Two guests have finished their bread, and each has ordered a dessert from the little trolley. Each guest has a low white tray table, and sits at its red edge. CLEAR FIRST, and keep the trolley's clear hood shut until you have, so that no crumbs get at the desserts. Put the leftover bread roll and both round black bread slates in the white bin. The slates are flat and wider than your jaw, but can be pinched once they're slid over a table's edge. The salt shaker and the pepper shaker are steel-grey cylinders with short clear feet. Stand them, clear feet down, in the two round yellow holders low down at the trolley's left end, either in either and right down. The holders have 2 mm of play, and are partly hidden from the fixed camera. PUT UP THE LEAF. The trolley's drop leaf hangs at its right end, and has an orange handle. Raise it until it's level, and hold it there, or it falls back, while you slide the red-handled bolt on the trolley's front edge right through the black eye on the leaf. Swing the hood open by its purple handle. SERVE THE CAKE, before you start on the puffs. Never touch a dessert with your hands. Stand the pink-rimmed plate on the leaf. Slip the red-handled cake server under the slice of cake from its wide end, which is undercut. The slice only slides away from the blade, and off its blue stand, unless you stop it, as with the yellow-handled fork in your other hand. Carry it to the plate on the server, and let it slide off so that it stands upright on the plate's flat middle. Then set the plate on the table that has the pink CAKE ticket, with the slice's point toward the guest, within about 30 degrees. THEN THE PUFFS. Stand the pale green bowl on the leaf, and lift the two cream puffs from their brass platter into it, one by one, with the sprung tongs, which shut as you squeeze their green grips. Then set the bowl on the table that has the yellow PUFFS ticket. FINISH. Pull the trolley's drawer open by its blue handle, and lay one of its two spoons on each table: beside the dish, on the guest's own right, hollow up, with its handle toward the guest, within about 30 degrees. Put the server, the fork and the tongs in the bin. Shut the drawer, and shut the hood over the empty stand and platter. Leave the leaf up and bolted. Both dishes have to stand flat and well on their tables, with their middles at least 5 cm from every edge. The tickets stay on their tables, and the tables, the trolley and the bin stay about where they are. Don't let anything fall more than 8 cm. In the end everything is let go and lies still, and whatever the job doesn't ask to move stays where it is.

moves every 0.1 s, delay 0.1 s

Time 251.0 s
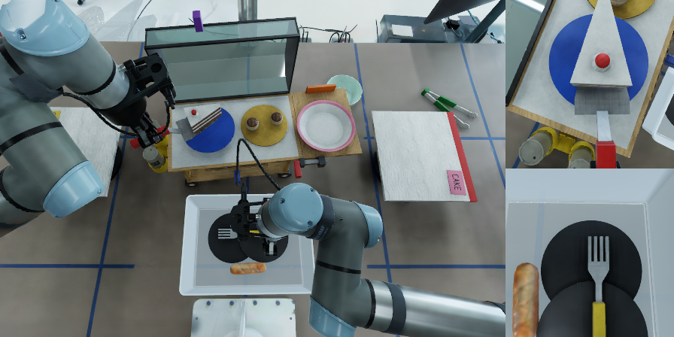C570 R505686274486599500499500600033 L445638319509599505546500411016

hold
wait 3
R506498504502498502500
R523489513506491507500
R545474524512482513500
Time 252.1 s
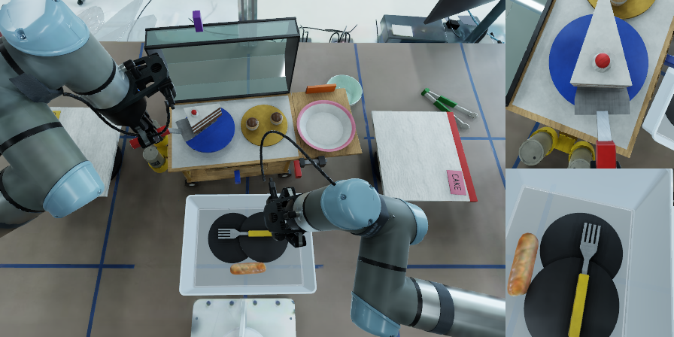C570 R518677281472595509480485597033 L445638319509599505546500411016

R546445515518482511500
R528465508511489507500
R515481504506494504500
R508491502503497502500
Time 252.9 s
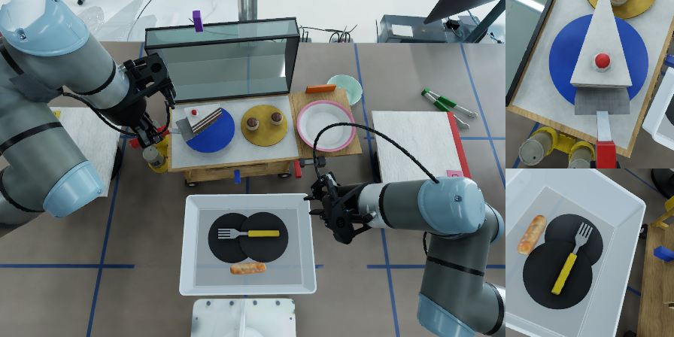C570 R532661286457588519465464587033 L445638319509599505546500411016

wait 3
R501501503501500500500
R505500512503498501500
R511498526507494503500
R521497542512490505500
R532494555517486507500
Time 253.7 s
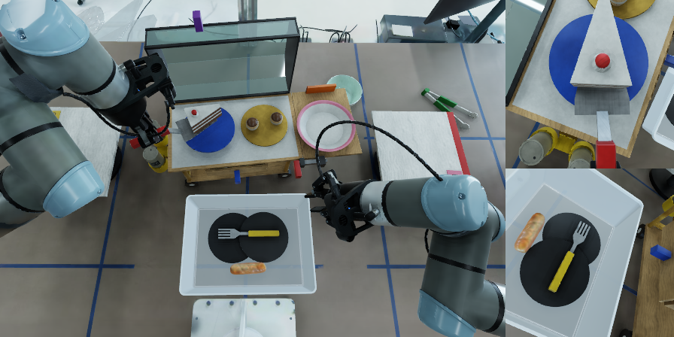C570 R534660290455587521463461584033 L445638319509599505546500411016

R543489565522482508500
R554484570526480508500
R564480570529478508500
R571476566531478507500
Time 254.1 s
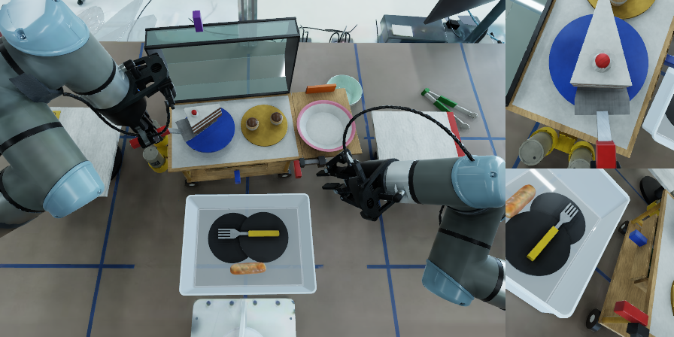C570 R542658303447580528456446572033 L445638319509599505546500411016

R574474558531478506500
R572474547529481504500
R565476536526484503500
R551481524520488502500
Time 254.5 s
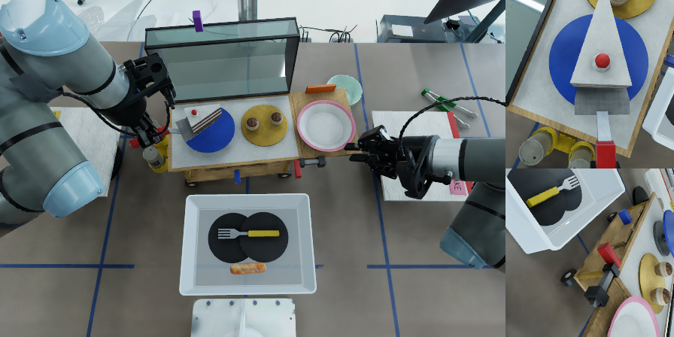C570 R561651319436568537448427545033 L445638319509599505546500411016

R534488515513492501500
R520493508508495500500
R511497504504498500500
R506499502
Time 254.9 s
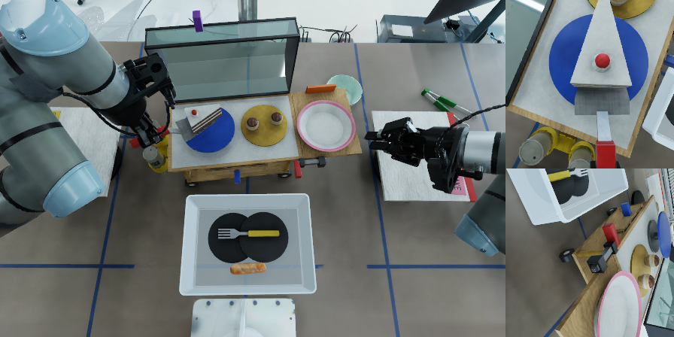C570 R569648323433563540446422533033 L445638319509599505546500411016

R503500501
R502501500
hold
hold
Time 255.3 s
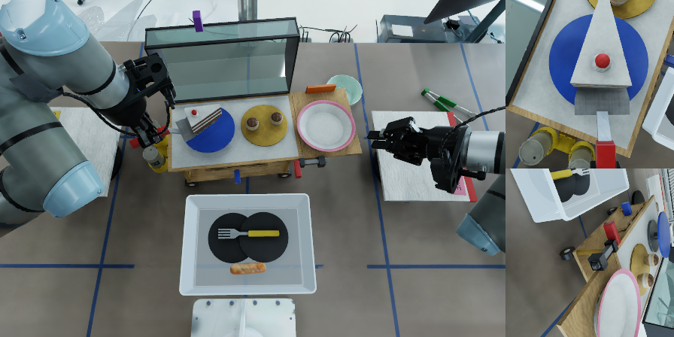C570 R569648323433563540446422532033 L445638319509599505546500411016

hold
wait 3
L508502503
L531507508500498500490
L564512513499495500490
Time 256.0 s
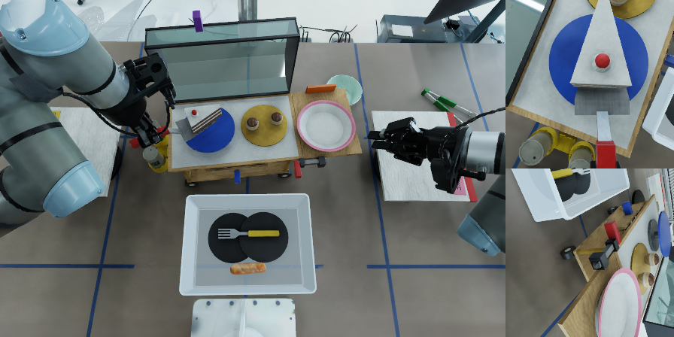C570 R569648323433563540446422532033 L445638320509599505546500411016

L603516516499492501490
L638515514499490501490
L617511510500491501490
L634506502500490501490
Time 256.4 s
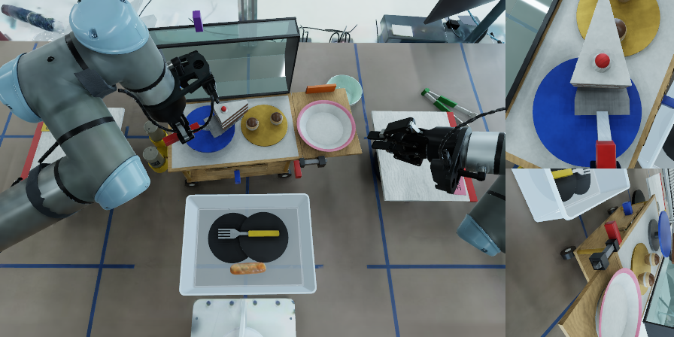C570 R569648323434563540446422532033 L465642323508600505551500414016

L643498493500490500490
L615497492500492500490
L619491485500492500490
L609487482500492500490
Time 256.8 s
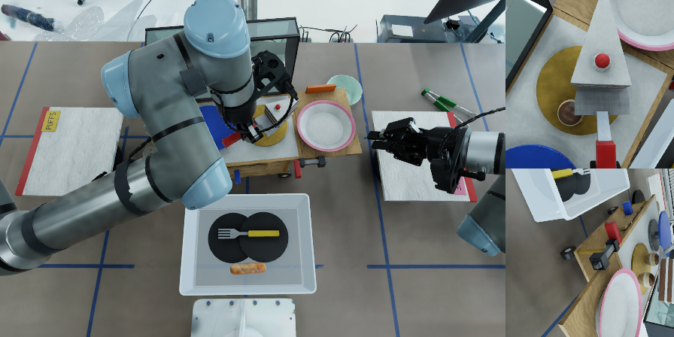C570 R569648323434563540446422533033 L496643323507600505557500418016

L591487482500494500490
L566489486500495499490
L541492490
L523496494
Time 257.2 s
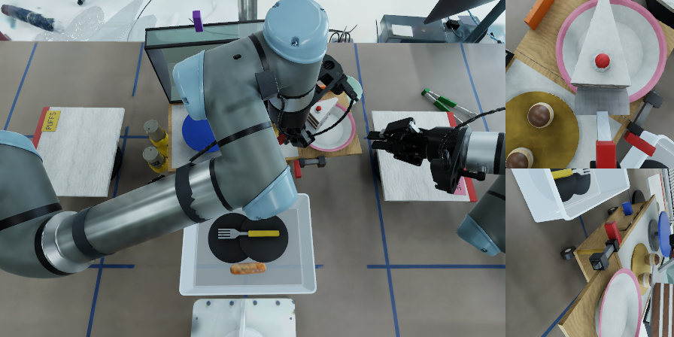C570 R569648323433563540446422533033 L519640319507600506562500422016

L512498496
L507499498
L504499498
L503499499
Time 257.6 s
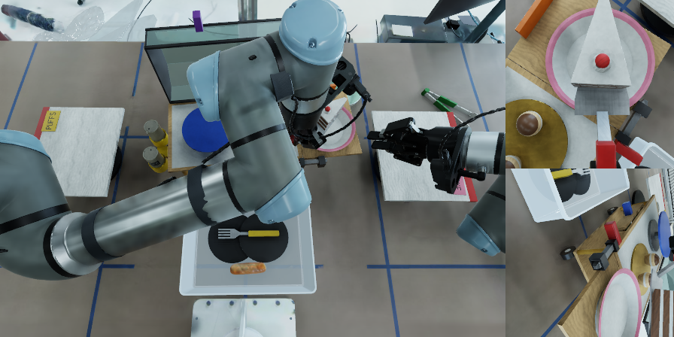C570 R569648323433563540446422533033 L522639318507600506563500422016

hold
hold
hold
hold
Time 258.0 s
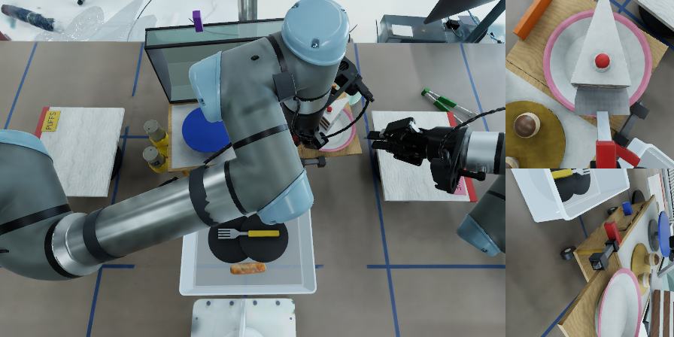C570 R569648323433563540446422532033 L523639318507600506563500422016

hold
L500506502496500506490
L502511503491500511490
L502512503491500512490
L504511505489500514490
L504508506488500515490
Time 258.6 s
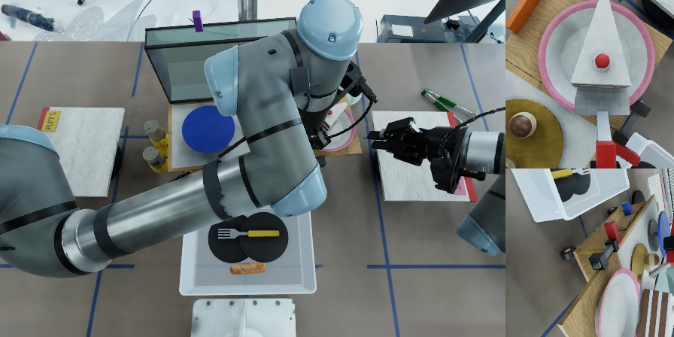C570 R569648323433563540446422532033 L523641318501600501563500422016

L505503507487499515490
L506499507487499515490
L506494508488499514490
L506491508489499514490
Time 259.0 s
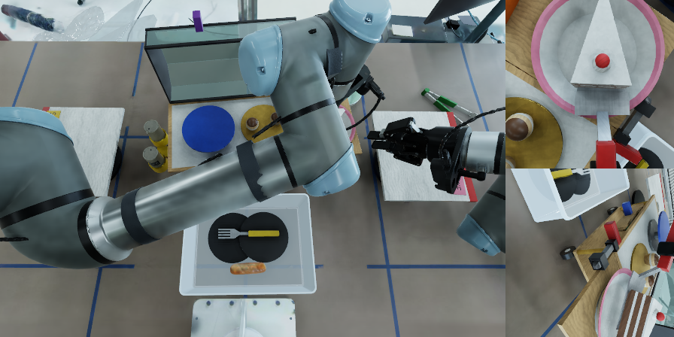C570 R569648323433563540446422532033 L525643320488599491563500422016

L504492506492500510490
L502494504495500507490
L496495499497500504490
L490497495
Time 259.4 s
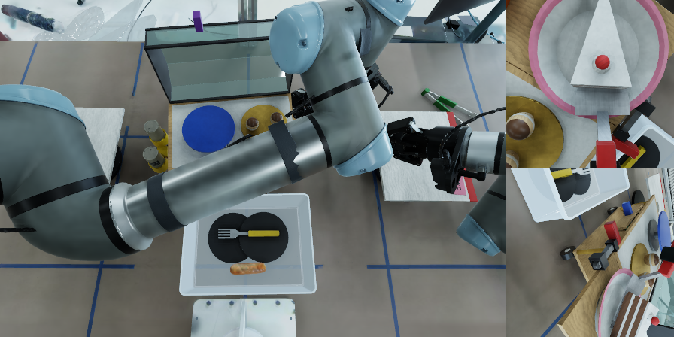C570 R569648323433563540446422532033 L526642321479596484563500422016

L486498491
L483498488
L480500486
L479500485
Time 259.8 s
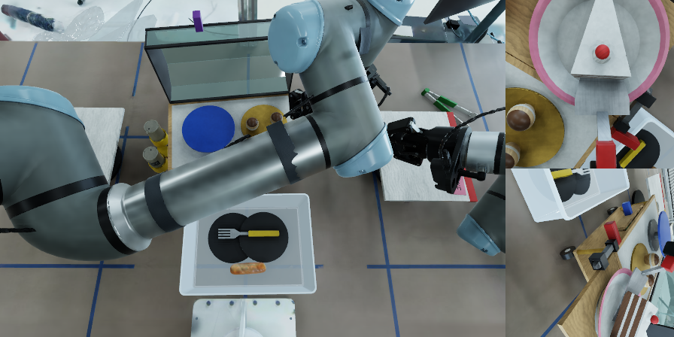C570 R569648323433563540446422532033 L524641319478596483563500422016

L480501485
L481500485
L482498486
L483497486
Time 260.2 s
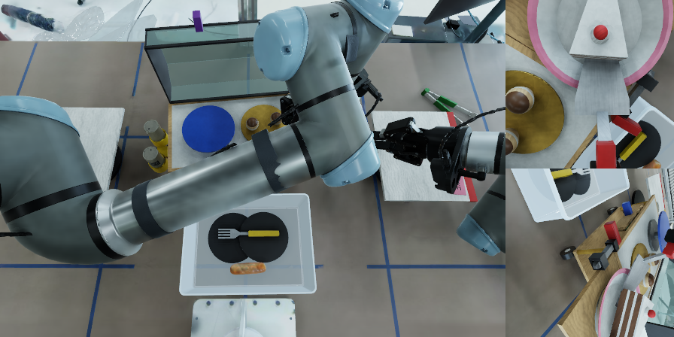C570 R569648323433563540446422532033 L519640316478596483563500422016

L484497487
L485496488501500499490
L486496490
L487496491502500498490
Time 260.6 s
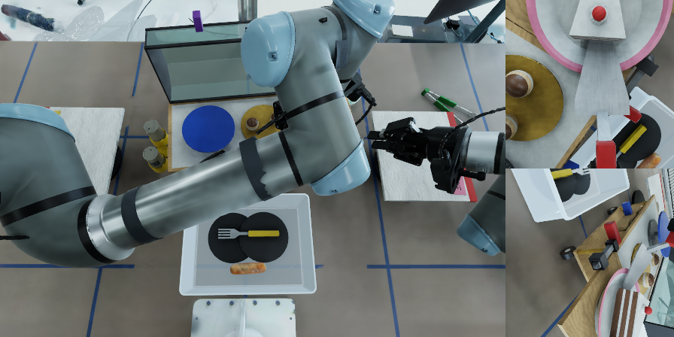C570 R569648323433563540446422532033 L516639313479596483563500422017

L489496492
L490496493502499498490
L489493492503499495490
L488491491505499493490
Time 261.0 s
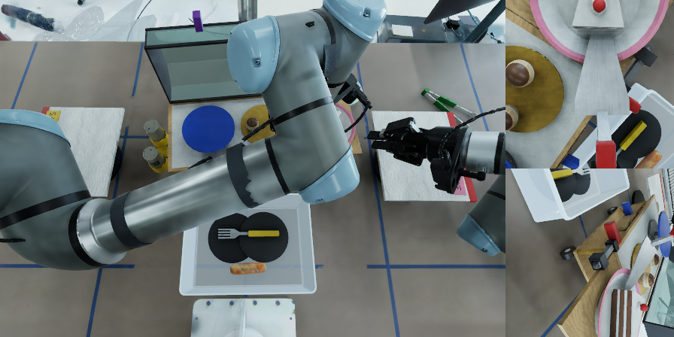C570 R569648323433563540446422532033 L513638311480597484563500422017

L487488490507500491490
L488488490508500490490
L490490493506500493490
L493494495504500495490
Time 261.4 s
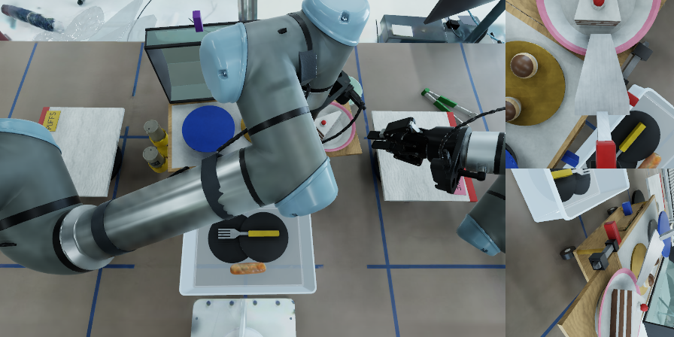C570 R569648323433563540446422532033 L511636309487599489563500422016

L496497497502500497490
L497499498
L498500499
hold
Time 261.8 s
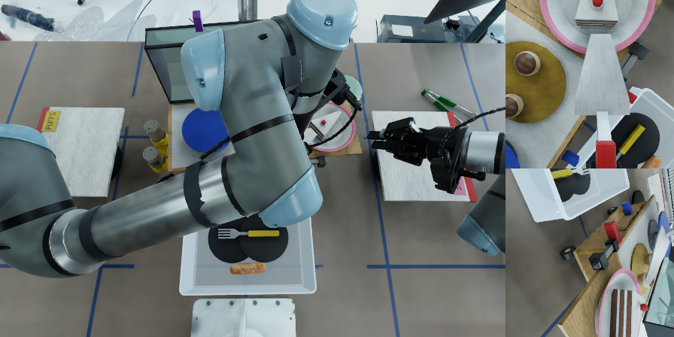C570 R569648323433563540446422532033 L510634308490599492563500422016

hold
hold
hold
hold
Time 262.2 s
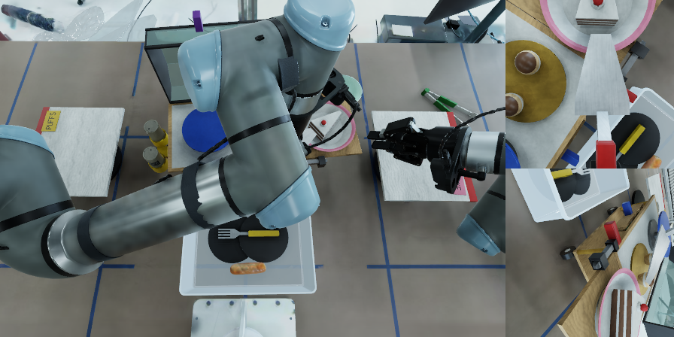C570 R569648323433563540446422532033 L509634308491599492563500422016

hold
L499506497501504498490
L493522490502513493490
L485539477504526486490
L476550463507538479490
L468550450509546474490
L465540445510547473490
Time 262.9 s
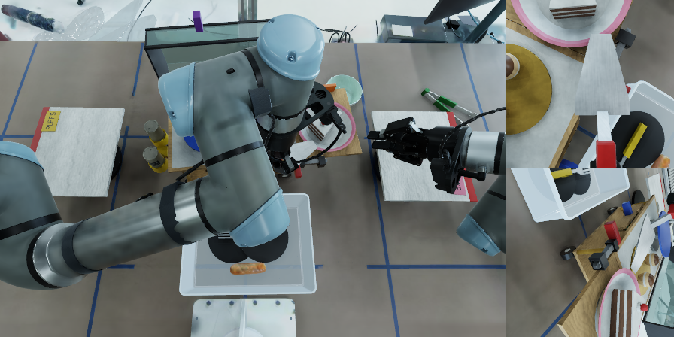C570 R569648323433563540446422532033 L506642303499600495548496412016

L469526450509539477490
L477514463507527484490
L486506477505516490490
L492502488503509495490
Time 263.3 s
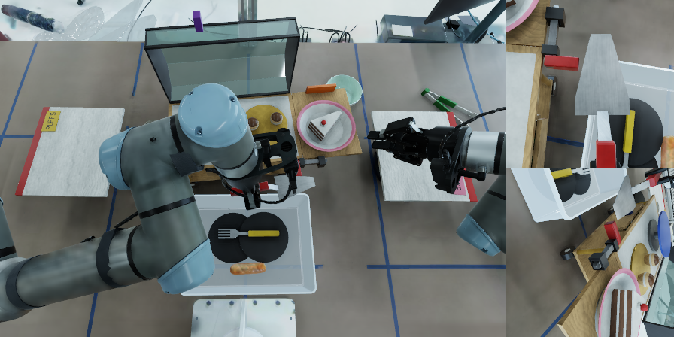C570 R569648323433563540446422532033 L499650292518598499515497401017

L496501494501504498490
L499500498
hold
hold
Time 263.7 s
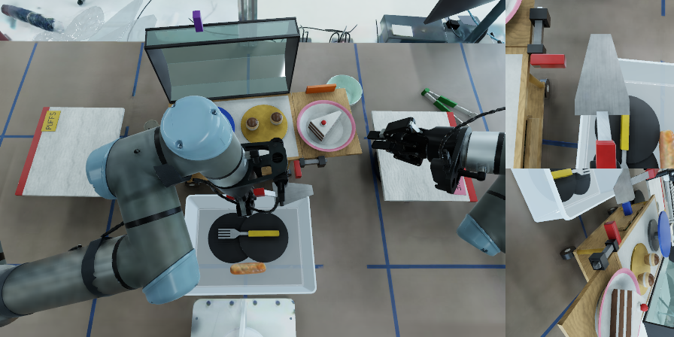C570 R569648323433563540446422532033 L497651290521598500510498401017

hold
L499509497501501500490
L494533487501502499490
L485564474502504497490
L474592459502506496490
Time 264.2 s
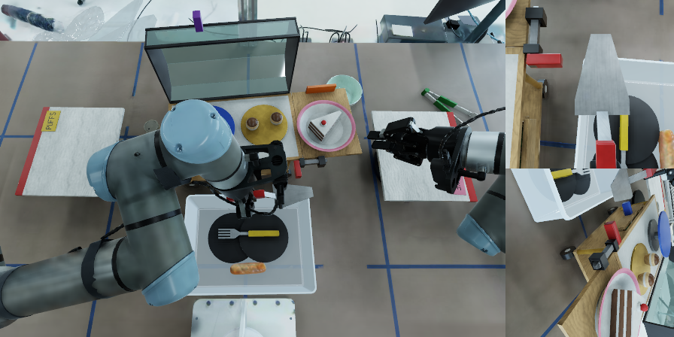C570 R569648323433563540446422532033 L497655288522598500508498400017

L464609447502507495490
L469588455501505496490
L466581454501505496490
L471562462501504497490
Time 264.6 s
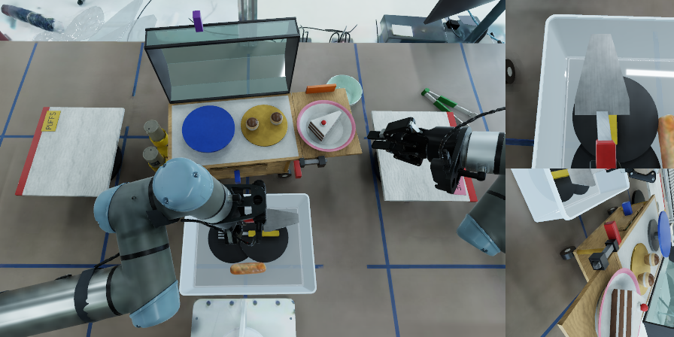C570 R569648323433563540446422532033 L491675278525597500504499400017

L478544473501502498490
L485528483
L491516491
L495508496
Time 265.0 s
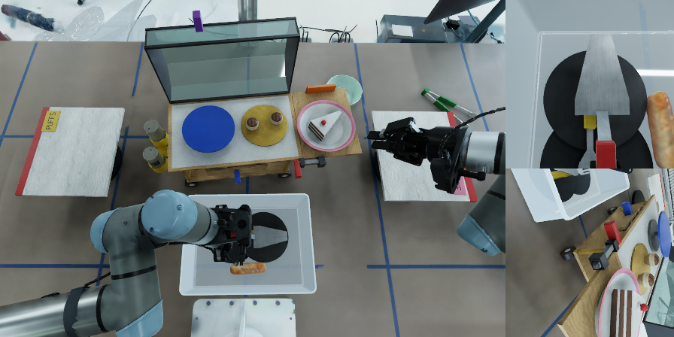C570 R569648323433563540446422532033 L485687270527596500501500400017

L498505499
L499503500
hold
hold
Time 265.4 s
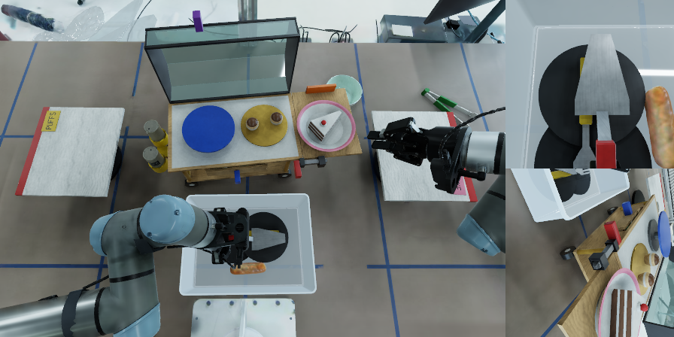C570 R569648323433563540446422532033 L484689270527596501501500400017

hold
hold
L501498501
L501498501
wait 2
